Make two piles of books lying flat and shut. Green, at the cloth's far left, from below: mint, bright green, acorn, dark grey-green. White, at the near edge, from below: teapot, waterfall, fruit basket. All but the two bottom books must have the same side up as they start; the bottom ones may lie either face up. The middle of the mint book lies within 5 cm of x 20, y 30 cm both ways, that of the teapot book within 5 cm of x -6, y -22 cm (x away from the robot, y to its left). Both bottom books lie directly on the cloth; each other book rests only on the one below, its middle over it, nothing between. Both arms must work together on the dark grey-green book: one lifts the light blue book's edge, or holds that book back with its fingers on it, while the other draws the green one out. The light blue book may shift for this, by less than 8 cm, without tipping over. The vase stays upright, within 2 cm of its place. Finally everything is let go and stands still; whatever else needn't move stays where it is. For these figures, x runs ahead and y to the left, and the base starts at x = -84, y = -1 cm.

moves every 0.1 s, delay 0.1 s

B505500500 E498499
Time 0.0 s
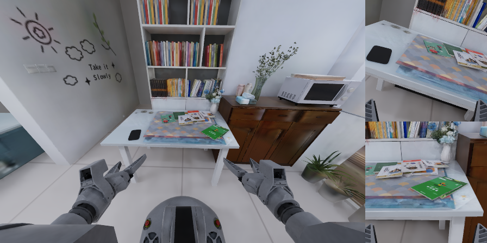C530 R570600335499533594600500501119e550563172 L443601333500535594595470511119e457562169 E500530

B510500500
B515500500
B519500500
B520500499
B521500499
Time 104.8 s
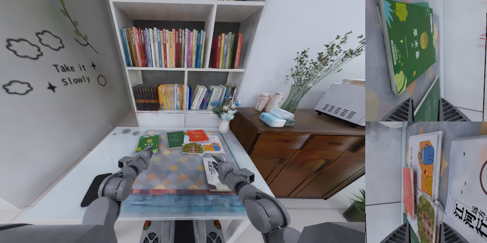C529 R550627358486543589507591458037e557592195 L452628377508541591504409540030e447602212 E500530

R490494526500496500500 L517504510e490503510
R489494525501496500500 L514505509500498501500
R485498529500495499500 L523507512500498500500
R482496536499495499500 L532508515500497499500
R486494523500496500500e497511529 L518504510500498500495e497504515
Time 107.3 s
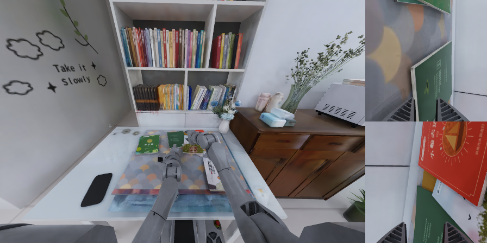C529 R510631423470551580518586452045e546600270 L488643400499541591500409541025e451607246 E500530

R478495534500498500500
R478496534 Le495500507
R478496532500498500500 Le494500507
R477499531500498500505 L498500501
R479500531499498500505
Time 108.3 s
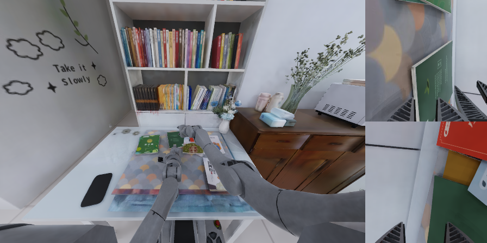C529 R493637446467554578521584451049e538581296 L488644400500541591500409541025e450607247 E500530

R504508505
R503509503
R499506502
R498501502 Le497500505
R497500502 Le497500505
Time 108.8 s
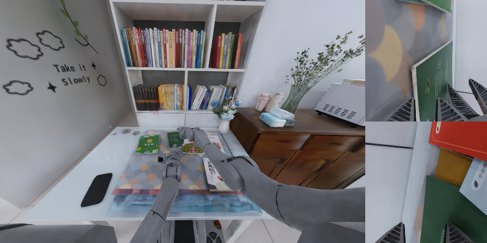C529 R494642447468554578521584451049e538579298 L489644400500541591500409541025e450607248 E500530

R497500502 L498499500
R497501501
R497501501
R497503500
R497505500
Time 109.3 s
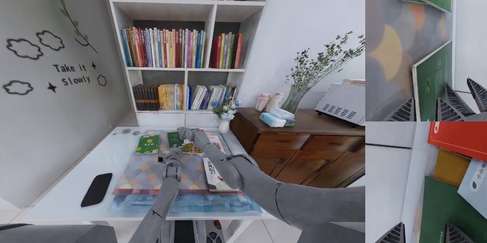C529 R494643448468553579521585451049e538578299 L488643400500541591500409541025e449607248 E500530

R497505499
R498504498
R498503497
R498503497
R497504497
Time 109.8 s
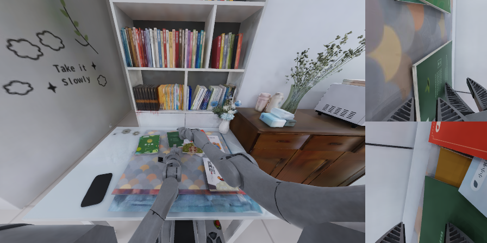C529 R494643449468552579521585452049e537577299 L488643400499541591500409541025e449607248 E500530

R498504498
R498503498
R498503498
R499503498
R499503498 L500502502500499500500
R498503498 L499504504
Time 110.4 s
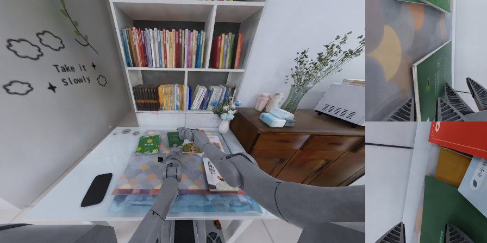C529 R494643449468552579520585452049e537577299 L488643400499541591500409541025e449607249 E500530

R498503498 L500503504
R499503498 L500502505
R499503498 L499502506
R498503498 L498502505
R498503498 L498502505500499501500
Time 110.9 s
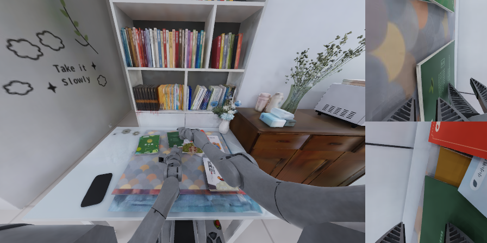C529 R494643449468552579520585452049e537577299 L489645401499542591500409542025e450606250 E500530

R499503498 L499503506
R499503498 L498501506
R498503498 L498501504
R498503498 L498502503
R499503498 L498504502
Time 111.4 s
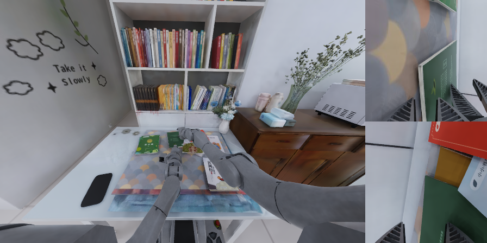C529 R494643449468552579520585452049e537577299 L489647403498542591500409542025e450606252 E500530

R499503498 L498504502
R498503498 L500500500
R498503498
R499503498
R499503498
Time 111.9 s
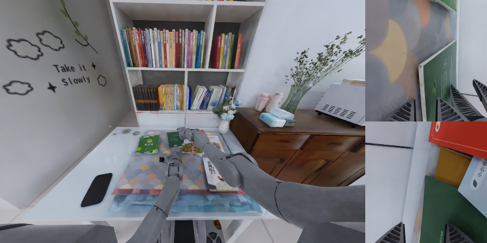C529 R494643449468552579520585452049e537577299 L489647403498542591500409542025e451606252 E500530

R498503498 L500501501
R498503498 L500502501
R499503498 L499502500
R499503498
R498503498
R498503498
R499503498
R499503498
R498503498
R498503498
R499503498 L499501502500501500500
R499503498 L497501504
R498503498 L497501504
R498503498 L498501504
R499503498 L500501504
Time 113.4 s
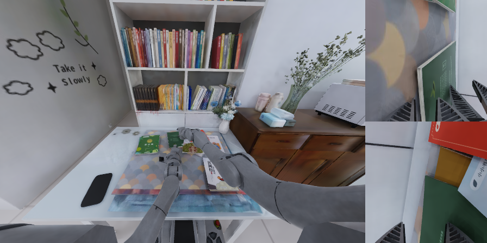C529 R494643449468552579520585452049e537577299 L488647404498541591500409541025e450606252 E500530

R499503498 L500501504
R498503498 L501501504
R498503498 L501501504
R499503498 L501501504
R499503498 L500501504
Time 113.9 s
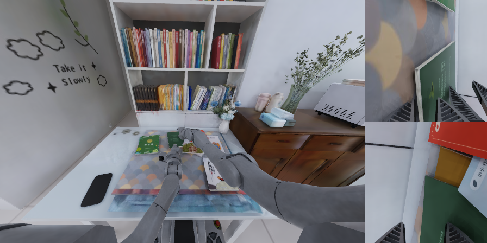C529 R494643449468552579520585452049e537577299 L488647405498541591501409541025e450606254 E500530

R498503498 L500501504
R498503498 L501501504
R499503498e505503500 L501501504
R499503498e505503501 L501501504e495499506
R502503499 L501501504e495499506
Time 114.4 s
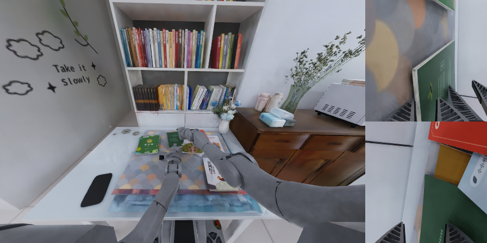C529 R492643448467552579520585452049e538578299 L488647407498541591500409541024e450606255 E500530

R502503499 L500501505
R501503499 L500501505
R501503499 L500501504
R501503499 L500498503502501500500
R500500500500500500500 L500500500500500500500 B500500500
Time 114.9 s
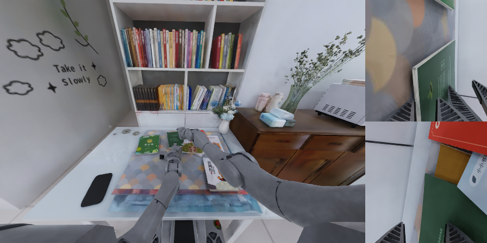C529 R493643449467552579521585452049e539578299 L488647408499541591500409541025e449605257 E500530

L500500500
hold
hold
hold
R500502500 L500497501503500500500
R500503500 L500494502505500500500
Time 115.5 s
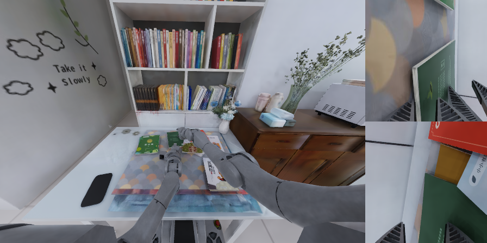C529 R493643448467552579521585452049e539578299 L488647408499541591501409541025e449605257 E500530

R500503500 L500492502507500500493
R500503500 L500491502509500500493
R501503499 L500493504507500500500
R501503498 L500496506503500500500
R500503498 L501496509
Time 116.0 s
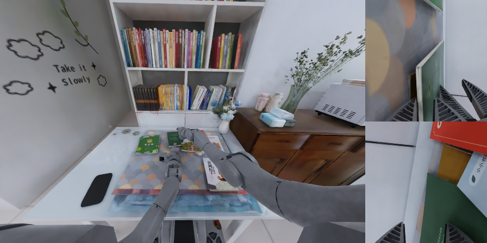C529 R493642449467551579520586453049e539578299 L488645409498532595501405532018e449606256 E500530

R500503499 L500495510
R500503499 L500494508
R500503499 L500494507503500499500
R500503499 L500494508
R500503499 L501494508
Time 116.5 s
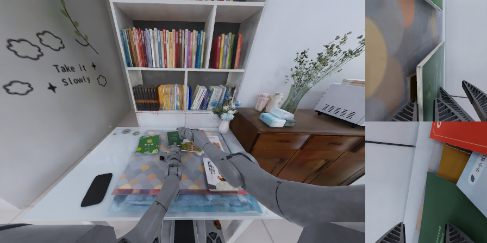C529 R493642449467552579520586453049e539578299 L488646411498531595501405531018e450605257 E500530

R500502499 L501494506502500500491
R500502499 L501496503502500500491
R500502498 L501497502501500500488
R500502498 L500498502501500499493
R500503499 L500498502501500499494
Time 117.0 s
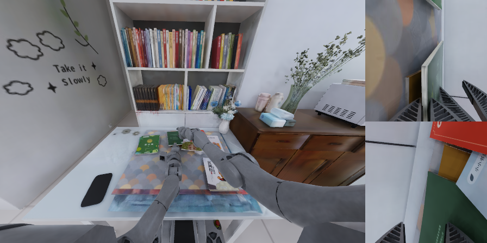C529 R493642449467552579520586452049e539578299 L488646412498530595501405530007e450605258 E500530

R500502499 L500498501501500500494
R500503499e504502501 L500498501
R501503499 L501498501
R502502500 L501498501
R502502500 L501498501
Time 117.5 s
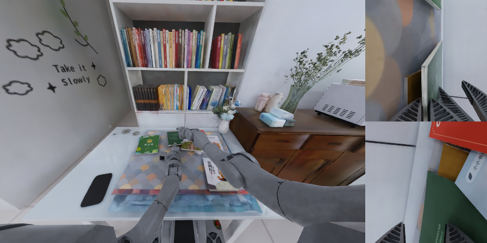C529 R492642449467552579520586453049e540579299 L488646412498530595501404530007e450605258 E500530

R501503500 L501498501
R501503500 L501498501
R501503499 L500498501
R501502499
R501502500
R501503500
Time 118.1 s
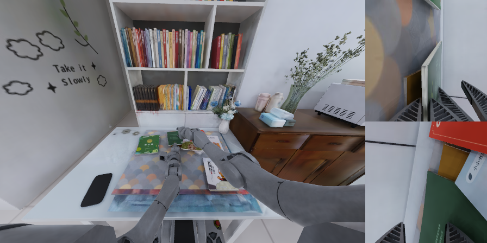C529 R493642449467552579520586452049e540579299 L488645412498529596501404529007e450605258 E500530

R501503500
R501503499
R501502499
R504494496
R508486492
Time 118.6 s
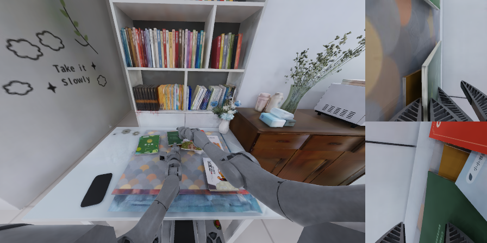C529 R493641448467552579520585452049e541580298 L488645412498529596501404529007e450605258 E500530

R513481491
R518482490
R526488486501502499500
R532493482501503499500
R528497485500503500500
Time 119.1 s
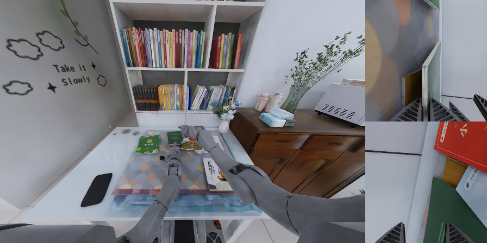C529 R500634442468552579521585452049e548589291 L488645412498529596501404529006e450605258 E500530

R528499485500503500500
R531498483500504500500
R533499482500504500500
R533499482501503500500
R534499481501503500500
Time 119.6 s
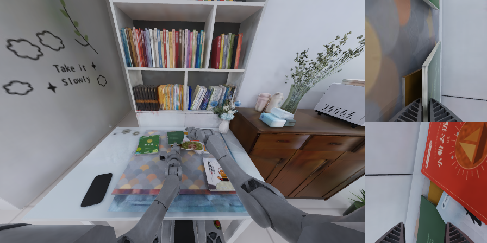C529 R514633434472552580518585451049e555597281 L488645412498529596501404529006e450605258 E500530

R532500480500503500500e509512477
R532499480500504500500e507510477
R529499479500503500500
R529499480500503500500
R527501484
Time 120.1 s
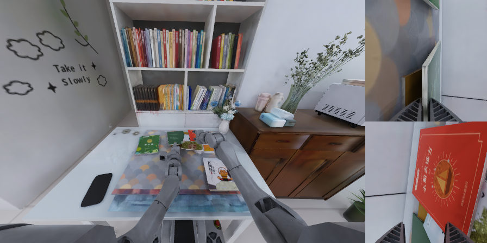C529 R529632424477552582516585450049e561602270 L488645412498529596501404529006e450605258 E500530

R522503487500502500500
R519502489
R514501491500501500500
R510500495
R506503497
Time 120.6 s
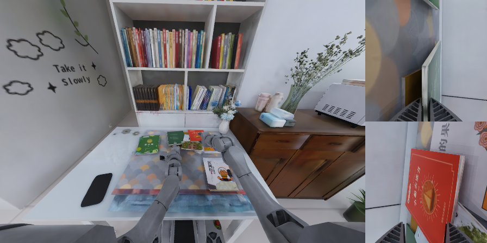C529 R539633418479553582514585449049e566604264 L488645412498529596501404529006e450605258 E500530

R505504498
R504504498501501500500
R504503499
R505503500
R505502500
